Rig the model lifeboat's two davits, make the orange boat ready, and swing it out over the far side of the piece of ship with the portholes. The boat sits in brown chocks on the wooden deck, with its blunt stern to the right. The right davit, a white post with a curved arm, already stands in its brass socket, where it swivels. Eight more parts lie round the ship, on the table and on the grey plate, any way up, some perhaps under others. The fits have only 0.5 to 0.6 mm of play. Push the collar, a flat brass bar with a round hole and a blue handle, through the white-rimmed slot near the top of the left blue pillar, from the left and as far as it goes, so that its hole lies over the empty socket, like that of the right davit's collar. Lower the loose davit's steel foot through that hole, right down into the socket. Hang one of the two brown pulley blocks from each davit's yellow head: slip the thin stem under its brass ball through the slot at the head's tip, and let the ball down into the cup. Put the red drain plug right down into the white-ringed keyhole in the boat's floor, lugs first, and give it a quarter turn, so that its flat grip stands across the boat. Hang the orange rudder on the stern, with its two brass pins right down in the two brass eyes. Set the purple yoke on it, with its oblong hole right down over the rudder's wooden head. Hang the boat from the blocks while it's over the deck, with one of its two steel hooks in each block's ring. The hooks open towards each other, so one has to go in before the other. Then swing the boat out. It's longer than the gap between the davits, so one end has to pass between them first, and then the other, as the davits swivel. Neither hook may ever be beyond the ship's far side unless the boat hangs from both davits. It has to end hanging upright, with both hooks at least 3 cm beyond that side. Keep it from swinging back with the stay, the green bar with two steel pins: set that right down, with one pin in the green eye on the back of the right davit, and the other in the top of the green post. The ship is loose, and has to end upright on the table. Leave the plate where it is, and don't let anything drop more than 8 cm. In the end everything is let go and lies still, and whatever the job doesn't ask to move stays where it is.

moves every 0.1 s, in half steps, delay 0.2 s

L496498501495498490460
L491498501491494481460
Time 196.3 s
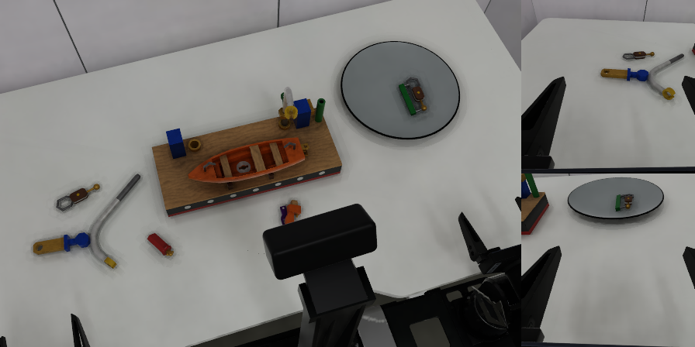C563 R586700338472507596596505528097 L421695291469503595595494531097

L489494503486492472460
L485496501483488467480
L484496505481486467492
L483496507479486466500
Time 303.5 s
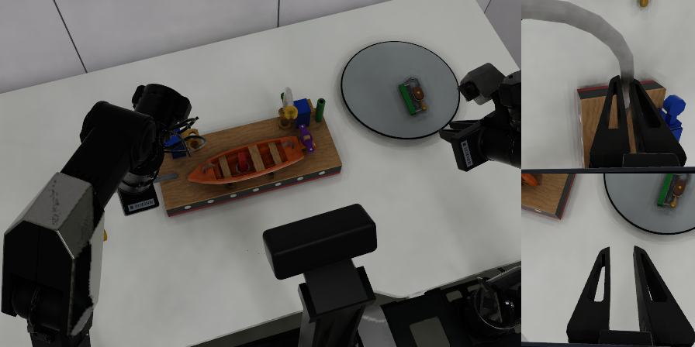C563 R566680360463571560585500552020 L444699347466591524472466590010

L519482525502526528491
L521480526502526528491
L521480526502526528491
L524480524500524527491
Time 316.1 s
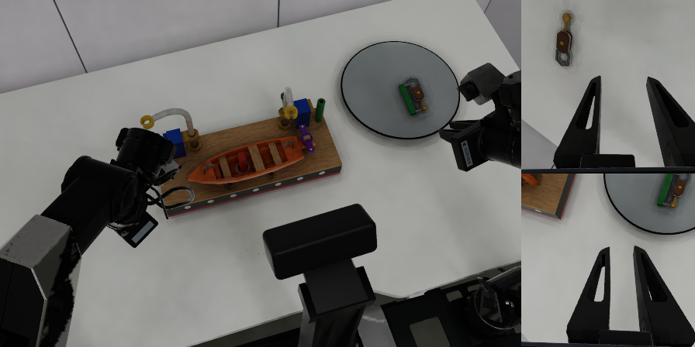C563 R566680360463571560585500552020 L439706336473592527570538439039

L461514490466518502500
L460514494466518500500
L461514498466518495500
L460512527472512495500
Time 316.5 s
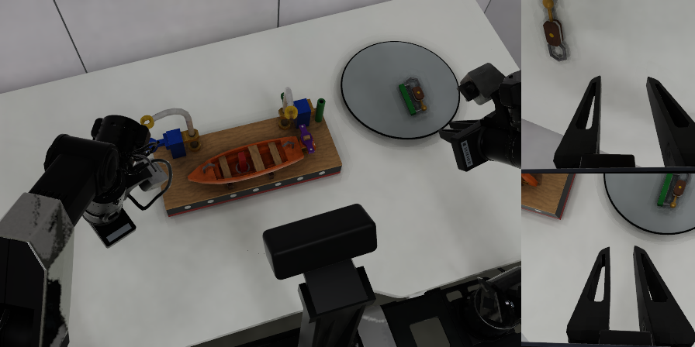C563 R566680360463571560585500552020 L432708334474596510558524422039

L462510553480508498500
L474512550486504498500
L480516544490500497500
L483516541
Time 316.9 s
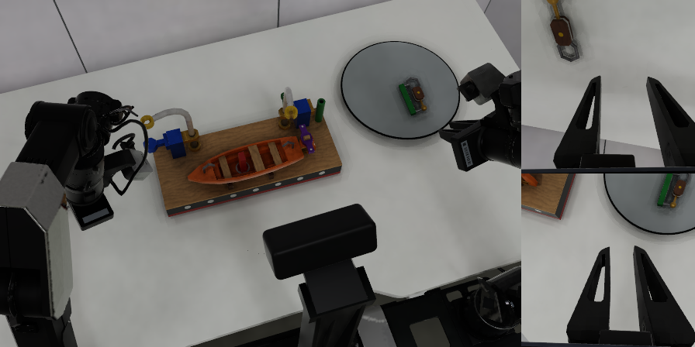C563 R566680360463571560585500552020 L426708339476597497551510414039

L485514541
L488514532
L490510526
L493508515
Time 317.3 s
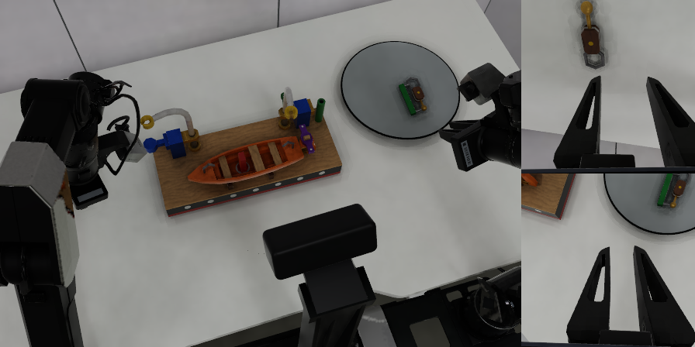C563 R566680360463571560585500552020 L423709346477597495551508414039

L494510513
L492510512
L491508514
L489510513
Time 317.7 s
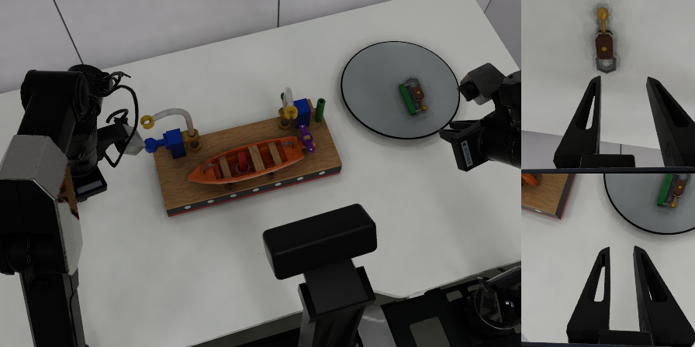C563 R566680360463571560585500552020 L422710350477597495551507414039

L491510514
L492508512
L496506507
L497506501
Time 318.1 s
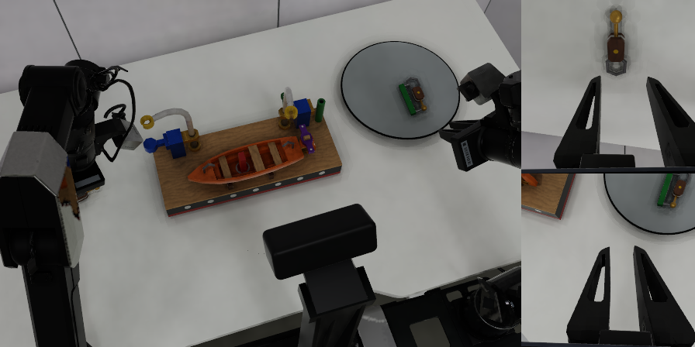C563 R566680360463571560585500552020 L421710352477597495551507414039

L498504499
L498504499
L498502499
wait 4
L496516501503500490496
L491530501506500481500
L484536497507496477491
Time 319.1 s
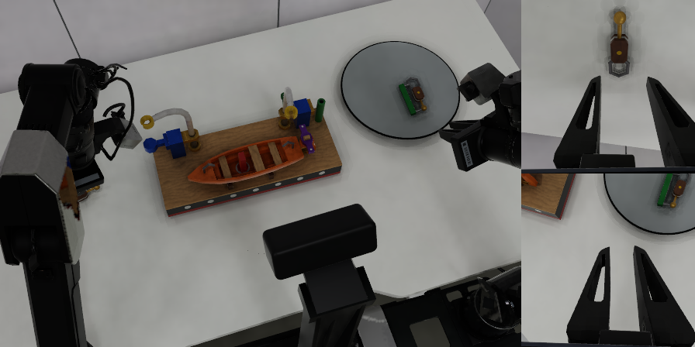C563 R566680360463571560585500552020 L421711353478598495551506414039

L485530495509496478493
L489520496507498483500
L493516496504498489500
L496514499502498492500
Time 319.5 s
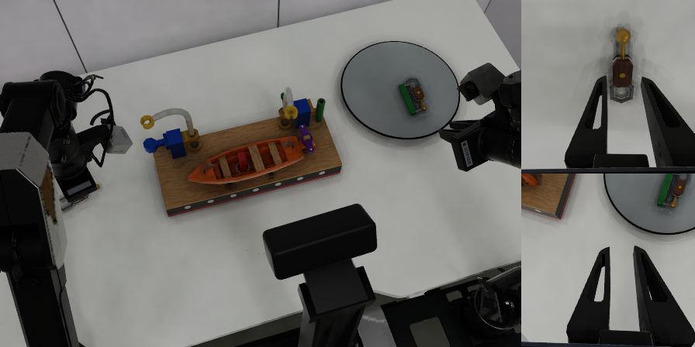C563 R566680360463571560585500552020 L419719353494600498552502415030

L496516499502498494500
L496510501
L498510499
L499512502
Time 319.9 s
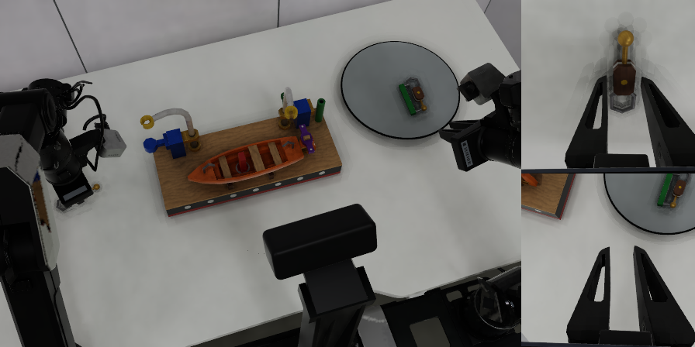C563 R566680360463571560585500552020 L418722353499600499553500415030

L500514500
L500512500
L502506501
hold
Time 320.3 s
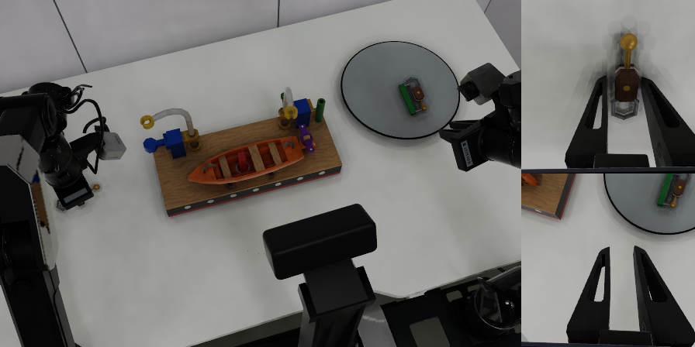C563 R566680360463571560585500552020 L418724353499600500553500415030

L502502501501500498471
L500502500501500498471
L500502500502500501484
L498502499502500501484
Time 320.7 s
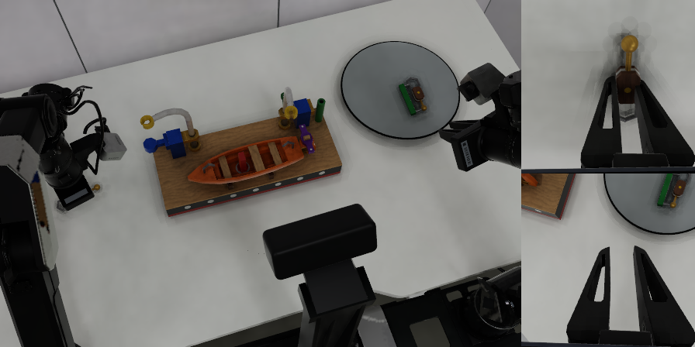C563 R566680360463571560585500552020 L418724353500600500553500415017

L500502500500500500484
hold
hold
hold
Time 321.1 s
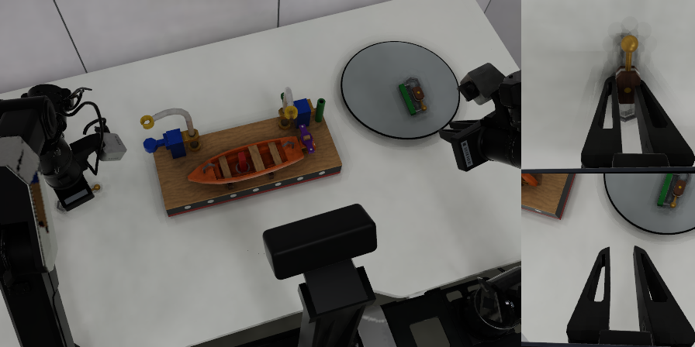C563 R566680360463571560585500552020 L418724353500600501553501415017

hold
L500480500
L500456500
L510448503506500489490
L520452509514500477490
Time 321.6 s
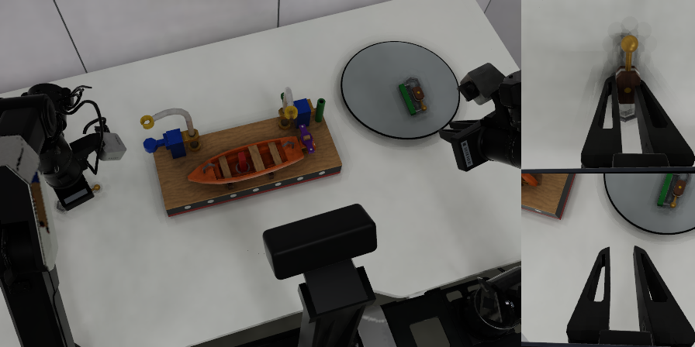C563 R566680360463571560585500552020 L418723352500600500553499415017

L525460506516500469490
L526464504518500468490
L526464504521500467490
L524464503521500467490
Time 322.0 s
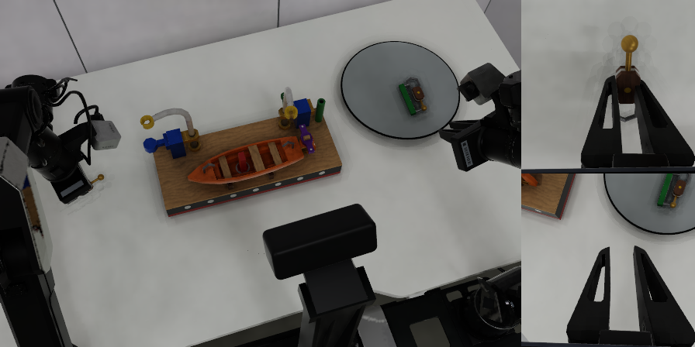C563 R566680360463571560585500552020 L423717354517598506552496415017

L523460505523500467490
L523460505522502469490
L522458505522502469490
L519456506522500469490
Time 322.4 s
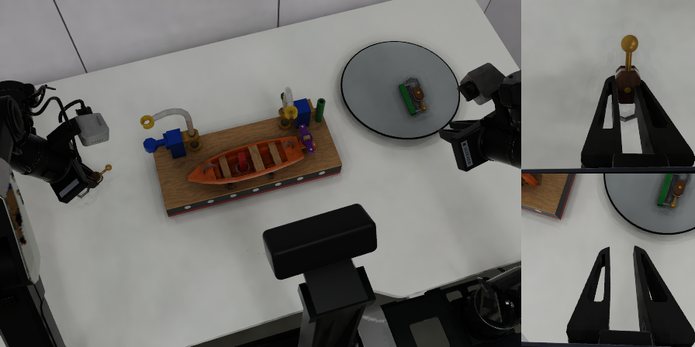C563 R566680360463571560585500552020 L428712355540590518551495414017

L517458514526496471490
L515460519528496471490
L511468531527490473490
L507474544525484474490
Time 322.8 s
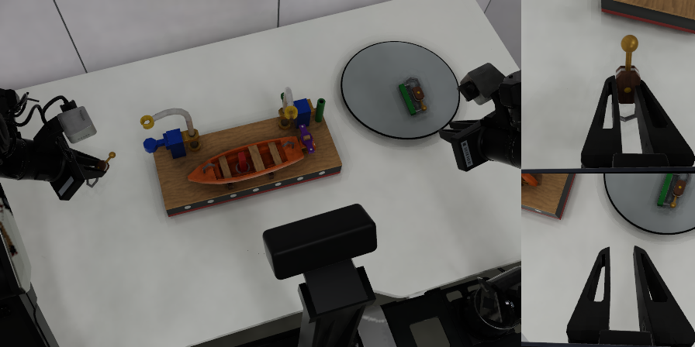C563 R566680360463571560585500552020 L432705358559575531550497414017

L509478551524486476490
L511480552525488474490
L513476544526490472490
L516474535524492472490
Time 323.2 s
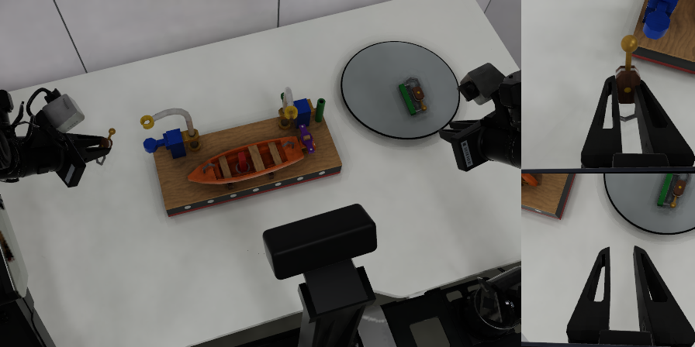C563 R566680360463571560585500552020 L434702368567556549559500419017

L521468519524498470490
L527462508526502471490
L530460491524508472490
L534456479524514472490
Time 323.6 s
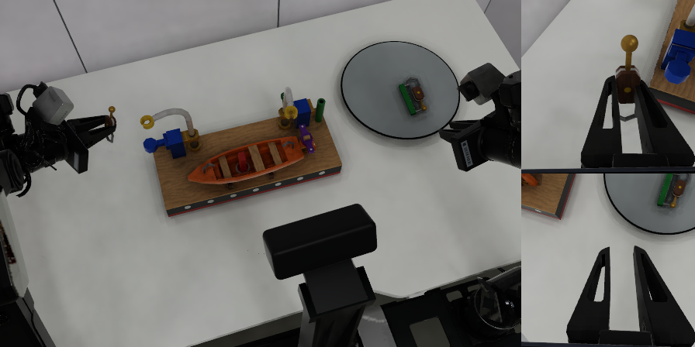C563 R566680360463571560585500552020 L436697375574532560563499422017

L538456460520518475490
L537464449517520480490
L531476455511516487490
L523482461509514492490
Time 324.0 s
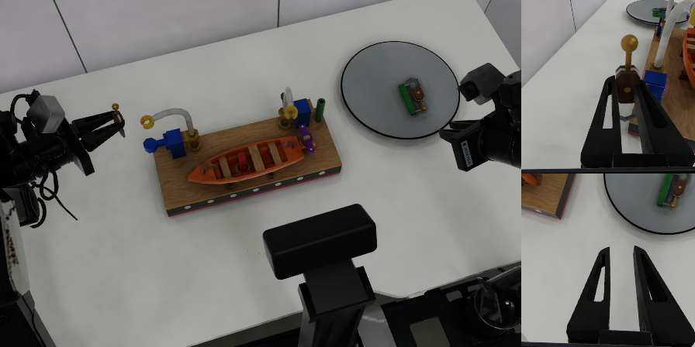C563 R566680360463571560585500552020 L442689370583509555556498417017

L520486464506512495490
L518488468505510497490
L515488473505510497490
L514488477505508497490
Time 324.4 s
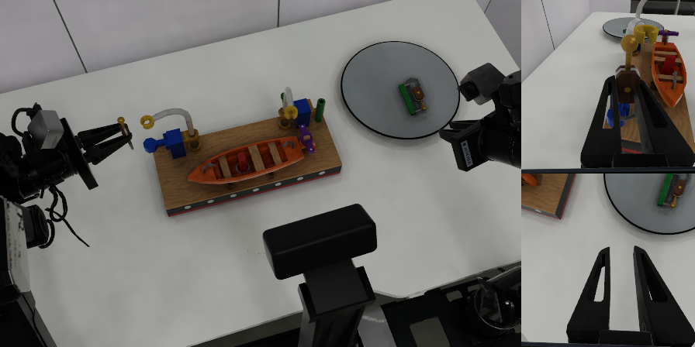C563 R566680360463571560585500552020 L446686363588501548548499412017

L509494486
L513496493
L517496499
L520494502502504501490
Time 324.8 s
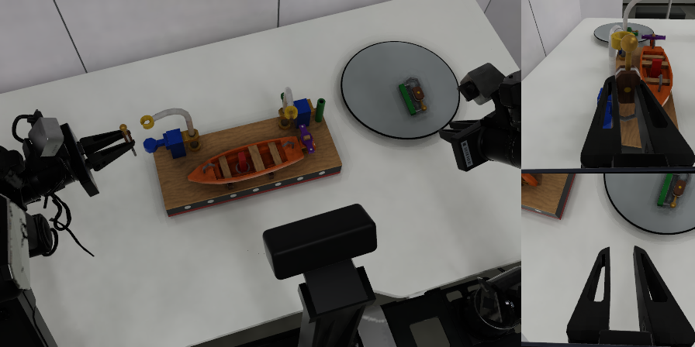C563 R566680360463571560585500552020 L448685360589499545545500411017

L520494504
L516492503
L510492501
L504492499
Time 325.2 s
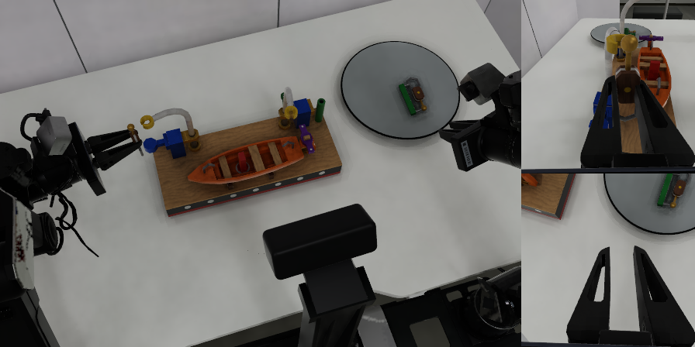C563 R566680360463571560585500552020 L450686361590499544544500410017

L503492499
L503492499
L503492499
L503494499
L503496499
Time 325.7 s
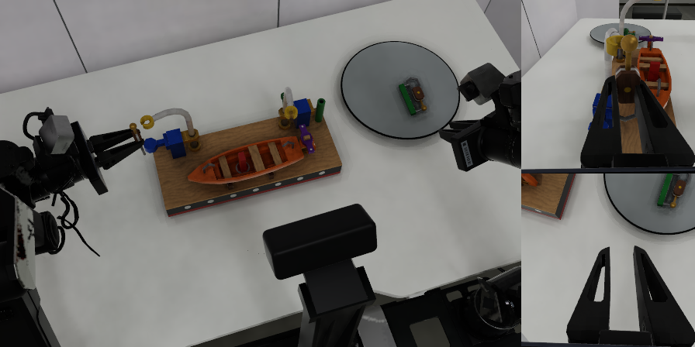C563 R566680360463571560585500552020 L451686361590499544544499410017

hold
hold
hold
hold
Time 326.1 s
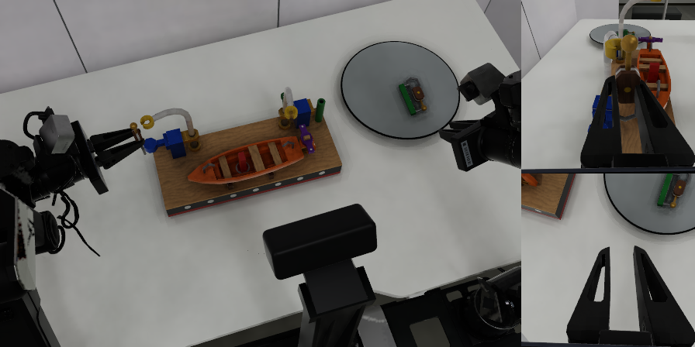C563 R566680360463571560585500552020 L451685361590499543543500410017

L503502505
L505504510499500504490
L503506509
hold
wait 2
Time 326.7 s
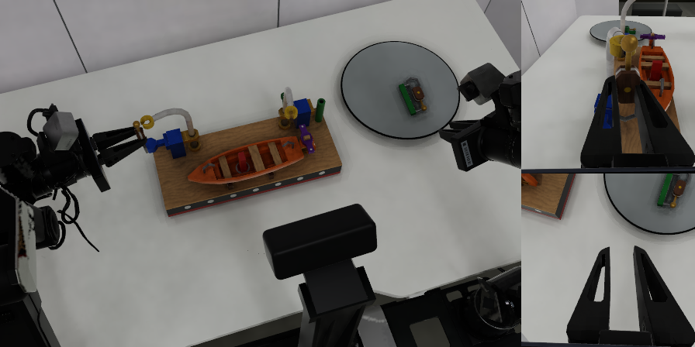C563 R566680360463571560585500552020 L452686362590501543543500410017

hold
L503498503
L508500507
L515500507
L515500507
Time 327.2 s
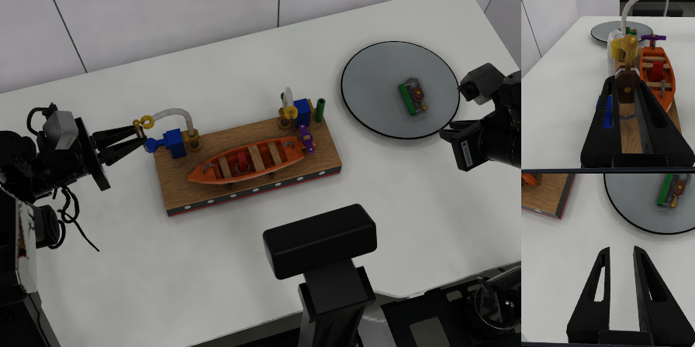C563 R566680360463571560585500552020 L452686363590501543543500410017

L509502505
L508504507
L508506507
L507510504
